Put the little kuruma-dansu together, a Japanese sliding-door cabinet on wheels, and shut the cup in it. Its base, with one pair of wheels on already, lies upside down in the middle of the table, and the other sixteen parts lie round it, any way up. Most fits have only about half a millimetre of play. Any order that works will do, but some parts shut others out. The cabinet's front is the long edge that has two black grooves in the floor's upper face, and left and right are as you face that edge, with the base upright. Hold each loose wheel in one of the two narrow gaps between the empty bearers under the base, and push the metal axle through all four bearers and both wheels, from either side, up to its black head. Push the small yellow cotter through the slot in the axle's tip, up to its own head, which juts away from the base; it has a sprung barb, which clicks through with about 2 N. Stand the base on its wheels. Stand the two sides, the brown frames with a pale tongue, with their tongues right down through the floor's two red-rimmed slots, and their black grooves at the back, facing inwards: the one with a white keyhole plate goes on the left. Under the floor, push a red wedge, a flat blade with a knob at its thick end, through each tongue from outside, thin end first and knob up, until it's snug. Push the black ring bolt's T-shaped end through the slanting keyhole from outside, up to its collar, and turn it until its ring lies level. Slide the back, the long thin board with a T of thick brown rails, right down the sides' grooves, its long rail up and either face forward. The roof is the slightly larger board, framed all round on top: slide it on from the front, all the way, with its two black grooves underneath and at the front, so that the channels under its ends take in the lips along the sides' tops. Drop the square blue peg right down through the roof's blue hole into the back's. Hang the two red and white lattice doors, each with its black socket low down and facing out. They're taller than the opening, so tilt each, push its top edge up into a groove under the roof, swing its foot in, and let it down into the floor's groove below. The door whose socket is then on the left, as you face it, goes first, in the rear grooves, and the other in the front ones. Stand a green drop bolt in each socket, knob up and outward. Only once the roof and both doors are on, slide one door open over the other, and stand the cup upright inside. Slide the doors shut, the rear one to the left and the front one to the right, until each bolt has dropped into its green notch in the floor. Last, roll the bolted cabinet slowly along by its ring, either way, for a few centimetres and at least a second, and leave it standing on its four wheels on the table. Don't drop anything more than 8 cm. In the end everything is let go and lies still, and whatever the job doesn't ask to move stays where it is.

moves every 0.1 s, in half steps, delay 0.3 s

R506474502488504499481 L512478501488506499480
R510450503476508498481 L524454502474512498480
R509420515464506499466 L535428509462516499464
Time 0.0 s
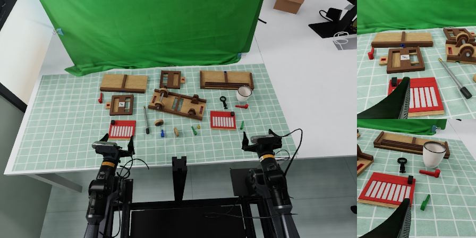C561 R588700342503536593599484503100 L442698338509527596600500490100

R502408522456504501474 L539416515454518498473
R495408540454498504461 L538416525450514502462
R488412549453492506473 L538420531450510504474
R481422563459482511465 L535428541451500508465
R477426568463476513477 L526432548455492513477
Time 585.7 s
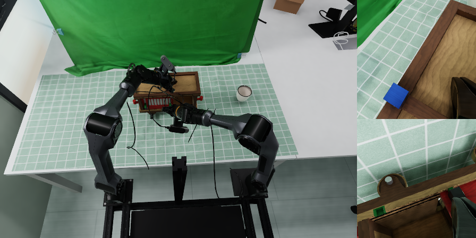C561 R498713378474577558405468501000 L501689402560569539554501416000

L500506498
L500506498
L500506498
R508474481495504512514 L500506498
R517450461490510525511 L500506498
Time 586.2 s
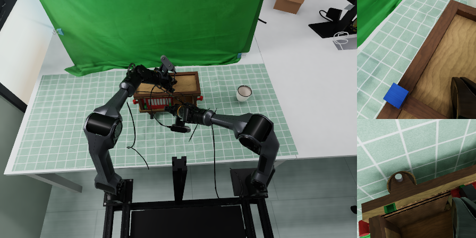C561 R500713379476577559405469502000 L501689402560569539554501416000

R524434444483518543526 L500506498
R523432436477522558519 L500506498
R519436435475524568527 L500506498
R517438439474526572519 L500506498
R516444449474528572523 L500504498
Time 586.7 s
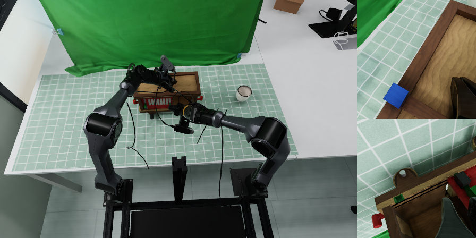C561 R506704372468576556412454513030 L501689402560569539554501416000

R515448459475530570515 L500506498
R516456475475534568519 L500506498
R517460485475538568513 L500506498
R518466497475540568517 L500506498
R520470504475542566512 L500506498
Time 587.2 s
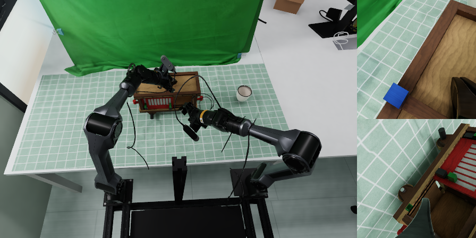C561 R511694361448567553442427536066 L501689402560569539554501416000

R521474510475542566514 L500506498
R523476512473540566509 L500506498
R529478518473540566500 L500506498
R531480520475540566500 L500506498
R538484527479542563500 L500506498
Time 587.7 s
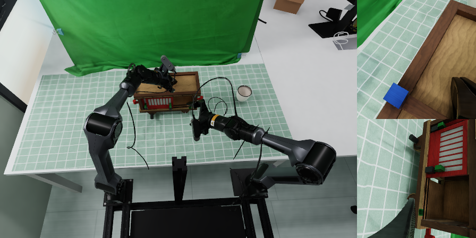C561 R516690360439553559490421561093 L501689402560569539554501416000

R546486534481546559500 L500506498
R561490543481552559500 L500506498
R571492548484556557500 L500506498
R578496550486558555500 L500506498
R582502553486560553500 L498506498
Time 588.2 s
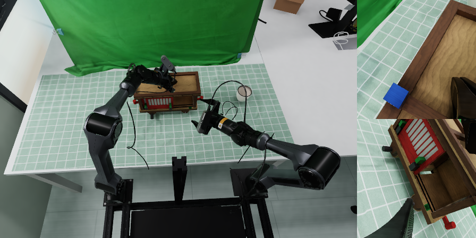C561 R526690365441539571544442568094 L501689402560569539554501416000

R590512553488562551500 L500506498
R596520554488564549500 L500506498
R604528554490566545500 L500506498
R608534555493568542500 L498506498
R612548555493570536500 L500504498
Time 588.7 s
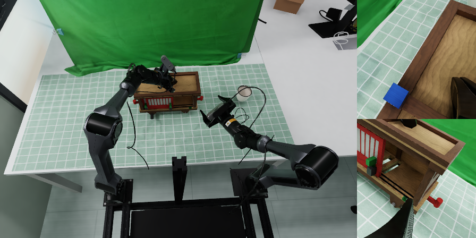C561 R542691374462530588584472546094 L501689402560569539554501416000

R614558555496572530500 L500506498
R612572557496572522500 L500506498
R608576558499572516500 L498506498
R604578556503568510500 L498506498
R604578550504564504500 L500506498
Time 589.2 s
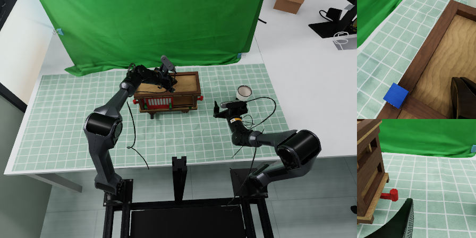C561 R564704384500533594600496502094 L501689402560569539554501416000

R589564547506548500500 L500506498
R575550546506536498500 L500506498
R546526532506520498500 L498506498
R523508518506510498500 L498506498
R510496507506504496500 L500506498
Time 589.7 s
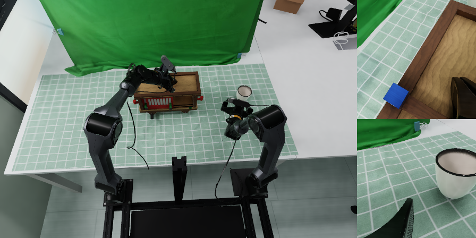C561 R581719393532536588594500466094 L501689402560569539554501416000

R506494506504502496500 L500506498
R504494506504502496500 L498506498
R504496506 L498506498
R502496504 L500506498
R502498502 L500506498
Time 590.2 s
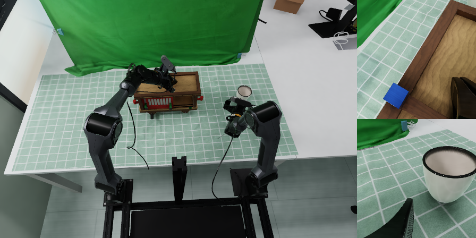C561 R585722396537535586592501460094 L501689402560569539554501416000

L498506498
L498506498
L500506498
L498506498
R509506517 L498504498
